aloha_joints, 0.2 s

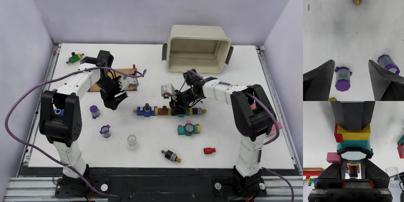R joints 24 113 70 -27 -39 -59, 336 -60 31, -1 69 -72, -100 -1 0, 30. L joints -12 106 83 -61 21 58, 336 200 99, 3 -37 -93, -95 -29 8, 54. Camera -184 49 954, 52 -1 -85, -1 -100 1
[-0.214, 1.841, 1.451, -1.061, 0.365, 1.015, 0.57, 0.420, 1.972, 1.229, -0.474, -0.683, -1.021, 0.32]

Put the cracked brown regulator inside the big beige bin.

[-0.282, 1.814, 1.398, -0.928, 0.557, 1.078, 0.57, 0.420, 1.972, 1.229, -0.474, -0.683, -1.021, 0.00]
